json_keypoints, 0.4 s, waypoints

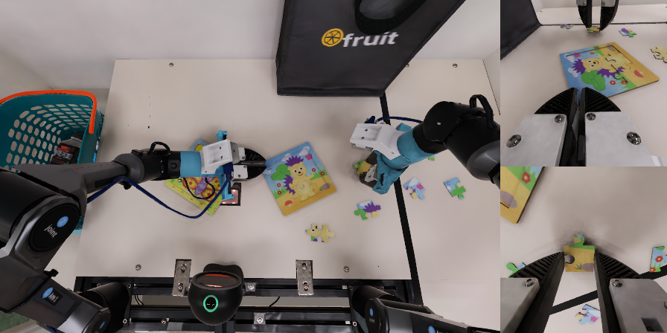R 301 -315 23, -1 6 -100, 89 -46 -3, 37. L 311 -46 20, 12 -91 -39, -99 -12 -2, 4. Camera 143 -26 585, 28 1 -96, 1 -100 -1
{"right": {"points": [301.8, -321.3, 142.7, 275.6, -301.6, 23.8, 326.5, -327.6, 22.0]}, "left": {"points": [296.4, 63.9, 67.0, 298.9, -47.0, 19.6, 322.6, -44.1, 20.1]}}

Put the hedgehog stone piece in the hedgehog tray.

{"right": {"points": [271.9, -228.1, 164.0, 260.1, -198.7, 45.3, 289.2, -242.4, 43.2]}, "left": {"points": [292.0, 70.8, 49.9, 294.5, -35.4, -7.2, 317.7, -32.2, -7.2]}}
